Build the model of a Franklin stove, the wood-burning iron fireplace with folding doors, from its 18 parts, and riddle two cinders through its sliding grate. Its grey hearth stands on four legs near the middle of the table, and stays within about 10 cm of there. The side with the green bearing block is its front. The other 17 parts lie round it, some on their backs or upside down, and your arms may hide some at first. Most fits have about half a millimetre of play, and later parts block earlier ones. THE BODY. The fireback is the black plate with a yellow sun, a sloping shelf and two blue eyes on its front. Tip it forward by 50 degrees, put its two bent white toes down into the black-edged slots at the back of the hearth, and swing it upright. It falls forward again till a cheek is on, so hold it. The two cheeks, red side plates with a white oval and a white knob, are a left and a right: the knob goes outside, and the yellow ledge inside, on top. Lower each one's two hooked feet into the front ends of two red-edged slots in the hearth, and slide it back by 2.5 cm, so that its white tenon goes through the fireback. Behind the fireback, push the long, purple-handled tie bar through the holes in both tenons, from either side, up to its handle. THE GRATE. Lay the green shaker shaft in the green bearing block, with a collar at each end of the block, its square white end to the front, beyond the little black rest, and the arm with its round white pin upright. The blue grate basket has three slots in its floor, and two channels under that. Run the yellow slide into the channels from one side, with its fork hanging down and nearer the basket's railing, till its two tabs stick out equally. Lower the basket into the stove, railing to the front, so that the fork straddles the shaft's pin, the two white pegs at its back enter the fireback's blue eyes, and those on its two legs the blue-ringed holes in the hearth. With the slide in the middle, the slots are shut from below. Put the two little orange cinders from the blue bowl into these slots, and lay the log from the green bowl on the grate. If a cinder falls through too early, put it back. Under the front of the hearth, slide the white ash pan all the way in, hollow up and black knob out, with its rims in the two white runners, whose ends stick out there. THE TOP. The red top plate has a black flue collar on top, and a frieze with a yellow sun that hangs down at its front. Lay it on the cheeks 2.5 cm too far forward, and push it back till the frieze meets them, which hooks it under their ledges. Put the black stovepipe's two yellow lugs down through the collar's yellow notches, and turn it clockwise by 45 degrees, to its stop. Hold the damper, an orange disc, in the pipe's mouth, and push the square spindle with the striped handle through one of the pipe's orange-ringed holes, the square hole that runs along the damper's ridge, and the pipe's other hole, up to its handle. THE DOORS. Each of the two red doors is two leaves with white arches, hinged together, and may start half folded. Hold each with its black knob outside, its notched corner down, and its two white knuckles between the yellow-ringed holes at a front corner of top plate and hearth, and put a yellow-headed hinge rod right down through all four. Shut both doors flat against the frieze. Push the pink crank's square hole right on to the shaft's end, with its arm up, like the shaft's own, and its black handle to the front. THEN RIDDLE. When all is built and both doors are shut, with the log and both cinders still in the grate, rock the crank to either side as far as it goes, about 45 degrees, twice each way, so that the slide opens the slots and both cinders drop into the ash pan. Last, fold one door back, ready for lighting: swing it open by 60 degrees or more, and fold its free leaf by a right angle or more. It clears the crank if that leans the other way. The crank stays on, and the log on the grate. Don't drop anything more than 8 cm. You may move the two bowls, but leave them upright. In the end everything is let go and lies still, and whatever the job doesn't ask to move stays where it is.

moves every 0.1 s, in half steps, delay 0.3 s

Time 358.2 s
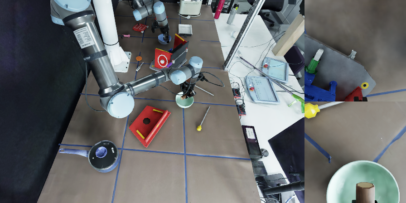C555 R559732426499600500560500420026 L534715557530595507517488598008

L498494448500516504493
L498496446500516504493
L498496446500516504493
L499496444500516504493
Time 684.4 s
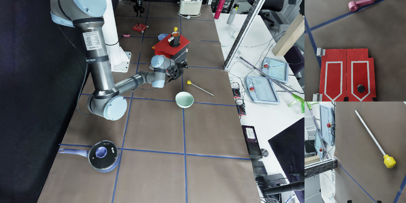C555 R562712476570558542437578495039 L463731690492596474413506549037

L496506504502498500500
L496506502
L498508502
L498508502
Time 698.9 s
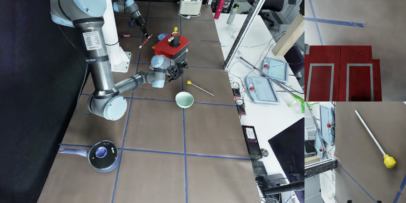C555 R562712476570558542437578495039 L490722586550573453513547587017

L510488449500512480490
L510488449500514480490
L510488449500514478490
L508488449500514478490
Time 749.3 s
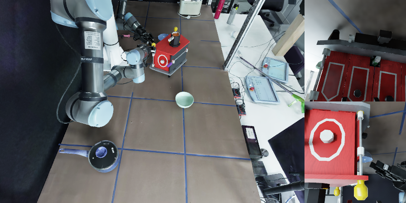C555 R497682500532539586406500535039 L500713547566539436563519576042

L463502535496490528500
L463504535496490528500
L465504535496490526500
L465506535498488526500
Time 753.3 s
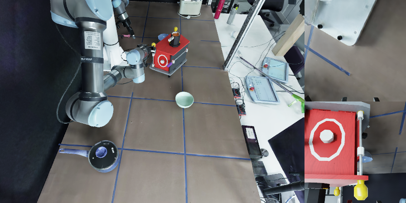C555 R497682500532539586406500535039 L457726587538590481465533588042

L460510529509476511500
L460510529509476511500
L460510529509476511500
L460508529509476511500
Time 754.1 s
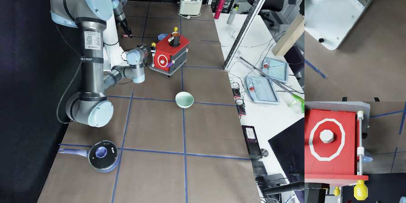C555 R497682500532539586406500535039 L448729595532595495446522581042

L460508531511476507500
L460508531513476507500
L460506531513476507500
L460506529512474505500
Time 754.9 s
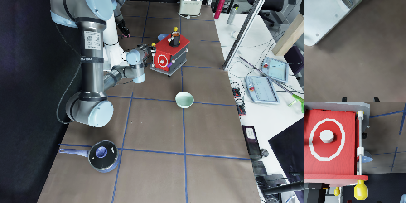C555 R497682500532539586406500535039 L438731603525596511429511569042

L461506533512476501500
L461506533514474501500
L461506533514474501500
L461508533514474499500
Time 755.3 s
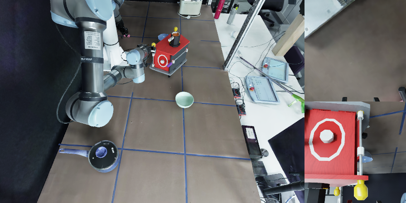C555 R497682500532539586406500535039 L434731606522596518422506562042

L463508533514474499500
L463508533514476497500
L464506531514476497500
L470506525512482497500
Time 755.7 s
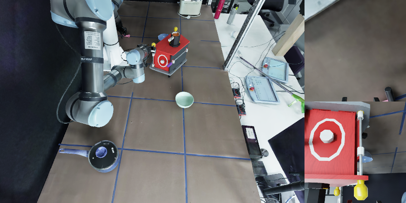C555 R497682500532539586406500535039 L429732610520595526416503554042

L474506524512482497500
L476506522510484497500
L478506522510484495500
L480506520510484495500
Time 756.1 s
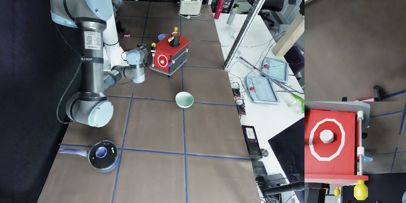C555 R497682500532539586406500535039 L425733614518593533411501546042

L482506520510484495500
L483506517508486495500
L483506515508488497500
L485506515506488498500
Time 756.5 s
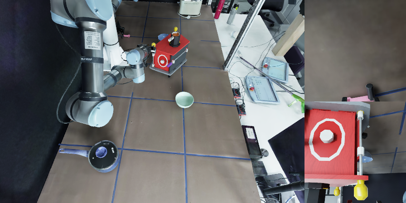C555 R497682500532539586406500535039 L423733617517591538408501540042

L487506513506490498500
L489506513506490496500
L491506511506490496500
L491506511506492496500
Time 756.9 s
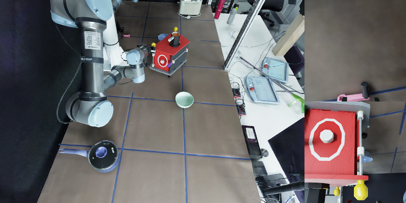C555 R497682500532539586406500535039 L421734619516590541406501535042

L493506509506492496500
L493506509504494498500
L495504506504494498500
L495504506504494498500
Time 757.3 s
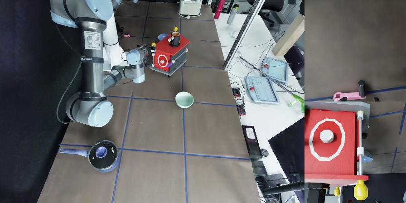C555 R497682500532539586406500535039 L420735620516588544405502531042

L495504506504494498500
L496504504504496498500
L496504504504496498500
L498506504504496498500
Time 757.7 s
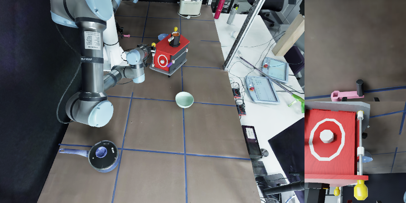C555 R497682500532539586406500535039 L419735621516587546404503529042

L498506504504494498500
L498506504504494498500
L500506504502494496500
L500506504502494496500
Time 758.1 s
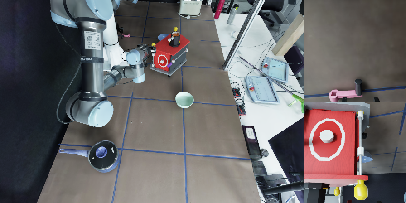C555 R497682500532539586406500535039 L419736622516587547404503527042

L500506504502496496500
L500504504
L500504502
hold
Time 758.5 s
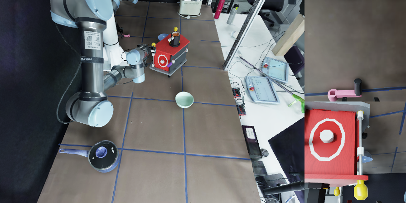C555 R497682500532539586406500535039 L419736622516586549403504525042

hold
hold
hold
hold
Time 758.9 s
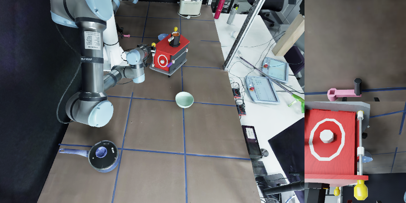C555 R497682500532539586406500535039 L419737623517585550403505524042

hold
L502510506500498502500
L505520512
L507530517
L510530519
L510534521500498502500
L510536521
L510538523
L510540523500498502500
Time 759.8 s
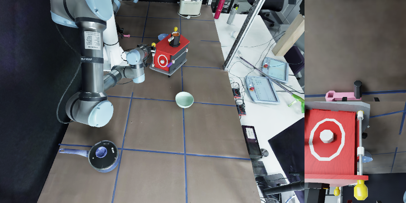C555 R497682500532539586406500535039 L419740624516585550403504523042

L510542525
L510540523
L508538523
L508536523
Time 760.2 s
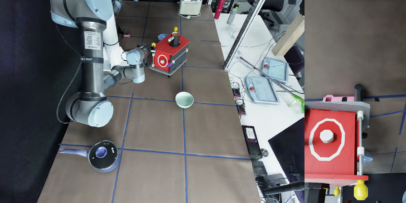C555 R497682500532539586406500535039 L420744627515585550403504523042

L506532520
L505528518
L505520514
L505512510
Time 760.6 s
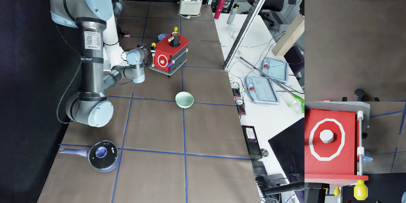C555 R497682500532539586406500535039 L421749629514586550403503522042

L502508506500498500460
L502504504500498500460
L502502502500498500460
hold
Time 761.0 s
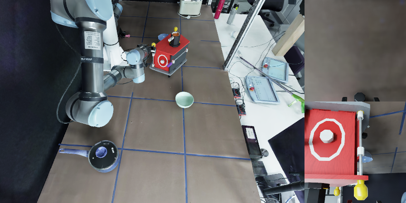C555 R497682500532539586406500535039 L421751631514586550403503522042

L502500502500500500473
L500500502500500500484
L500500502500500500484
L500500502500500500484
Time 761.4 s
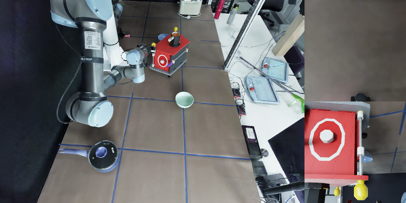C555 R497682500532539586406500535039 L422752631514586550402503522017

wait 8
L500492502
L500484502
L500472502
L500460498
L498454498
L498450498
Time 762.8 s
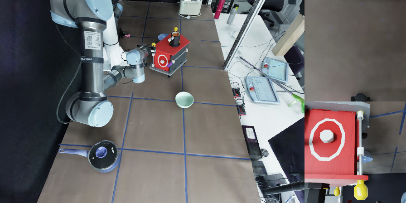C555 R497682500532539586406500535039 L422751632514586550402503521017

L498450498
L498448498
L500450498
L500456498
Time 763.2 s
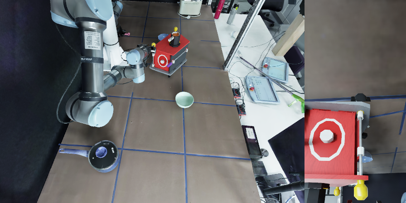C555 R497682500532539586406500535039 L422747632514585550402503521017

L500462498
L498472498
L498482498
L498488498
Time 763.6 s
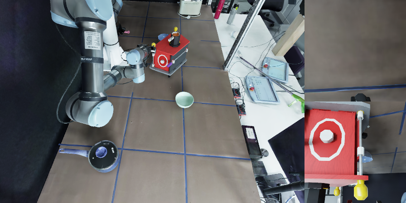C555 R497682500532539586406500535039 L422741631514585550402503521017

L498494498
L498496498
hold
hold
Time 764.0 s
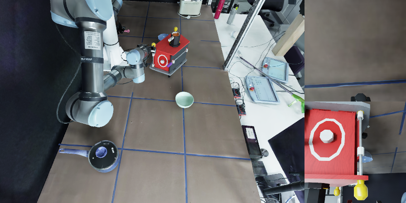C555 R497682500532539586406500535039 L422739632514585550402503521017

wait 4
L506492500498498498490
L510486499496496494490
L522482498491492487490
L532482499484490481490
L540486501480486476490
L544490498476484472490
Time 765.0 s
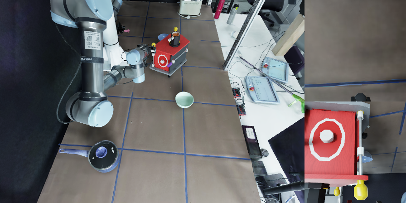C555 R497682500532539586406500535039 L422737631514586549402504521017

L548494498471482470490
L550496496469482468490
L550498496467480469490
L550500496467480469490
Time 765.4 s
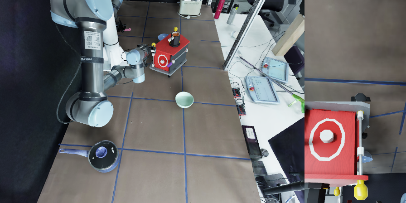C555 R497682500532539586406500535039 L426735631520588543402515515017

L550500496465480471490
L550500494465480471490
L552500494463480471490
L552500494463478471490
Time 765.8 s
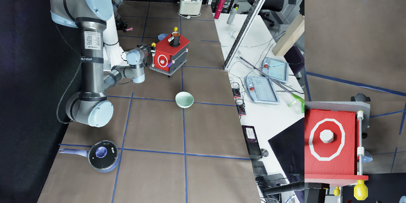C555 R497682500532539586406500535039 L432735630529590534404529504017

L552500494463478471490
L552500494464478473490
L550500492464478473490
L550500494464478475490
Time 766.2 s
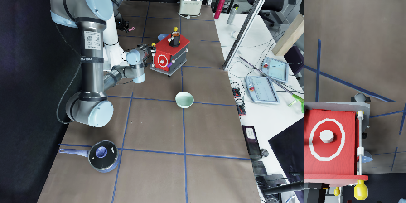C555 R497682500532539586406500535039 L438735629537590523409540491017

L550502494464480475490
L550502494466480477490
L550500492466480477490
L550500492466478477490
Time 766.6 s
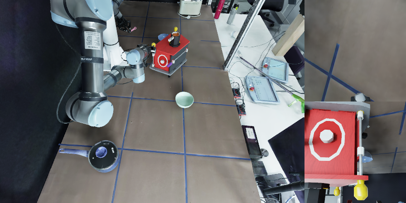C555 R497682500532539586406500535039 L443735628545588514415547478017

L550500492466478479490
L550500492466478479490
L550500492468480481490
L551500492468480481490
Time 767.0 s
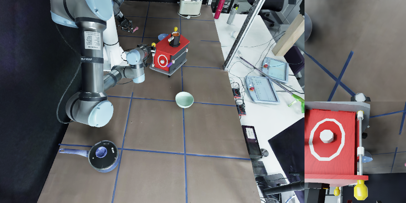C555 R497682500532539586406500535039 L450735626553584505423551462017

L551500492470480480490
L551500492470480482490
L551500492472480482490
L551500492473480484490
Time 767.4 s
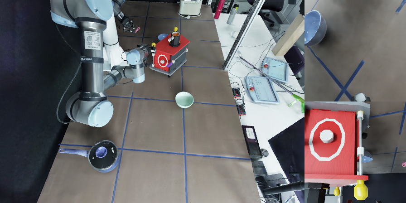C555 R497682500532539586406500535039 L456735625560580498431551448017

L551498490473480484490
L551498490475480484490
L551498488475480486490
L549498488475480486490
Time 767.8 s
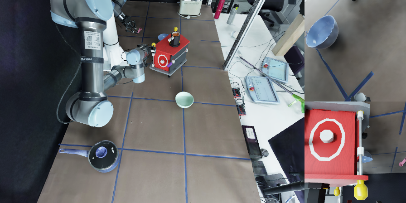C555 R497682500532539586406500535039 L461734623566575494439548437017

L549498488477480488490
L549498486477480488490
L549498486477480488490
L549498486479482488490
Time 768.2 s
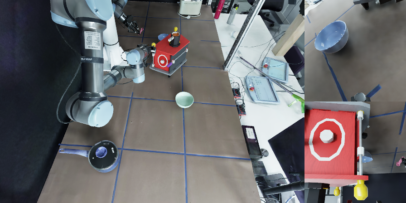C555 R497682500532539586406500535039 L467734622571570492448544427017

L549498486479482488490
L549498486479482488490
L549498486479482488490
L549496486479482488490
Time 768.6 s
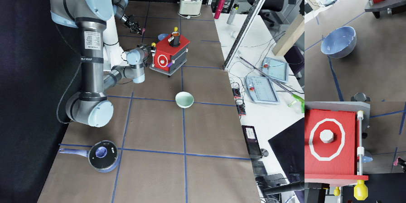C555 R497682500532539586406500535039 L472734620574566491455540420017

L549498484477484488490
L549498484477484488490
L549500484475484488490
L549500484475484488490
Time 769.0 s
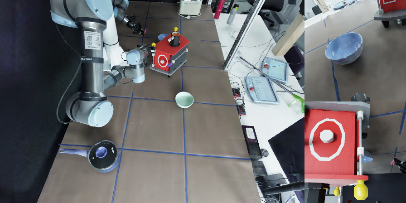C555 R497682500532539586406500535039 L478733618579561491464534413017

L547506486475484488490
L545510486475486486490
L533510489479490490490
L524518494485492493490
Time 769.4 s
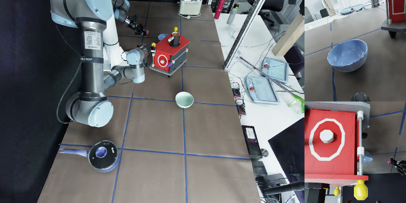C555 R497682500532539586406500535039 L484733616582556491472526408017

L516524497492496495490
L510528499496498496490
L506530501
L504530502
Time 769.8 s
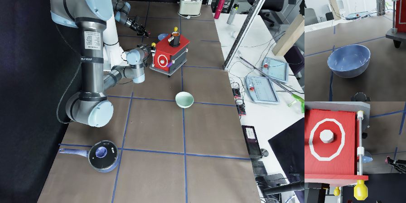C555 R497682500532539586406500535039 L488734614585552490477519405017

L504530502
L504528502
L504524502
L504522502498498500490
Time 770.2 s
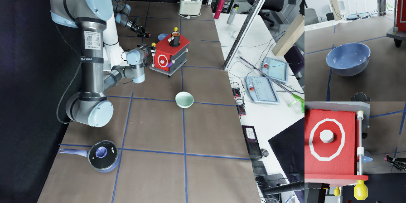C555 R497682500532539586406500535039 L489737614585551490478518404017

L504520502
L502518502
L502516502
L502514504
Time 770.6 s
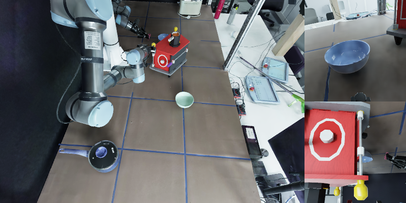C555 R497682500532539586406500535039 L489740614586551489478517404017

L502514504
L502512504
L502512504
L502510502
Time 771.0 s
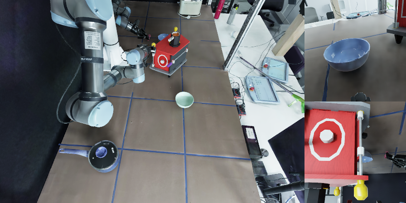C555 R497682500532539586406500535039 L489742614586551490478517404017

L502510502
L502510502
L502510502
L502510504
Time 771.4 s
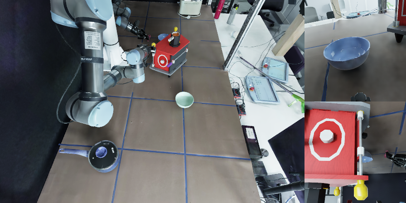C555 R497682500532539586406500535039 L489743614586551490478517404017

L504510504
L504510504
L504510504
L502510502
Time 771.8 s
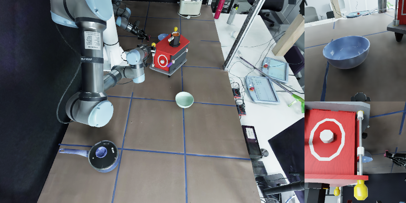C555 R497682500532539586406500535039 L489744614586551490478517404017

L502510502
L502508502
L502508502
L502506504
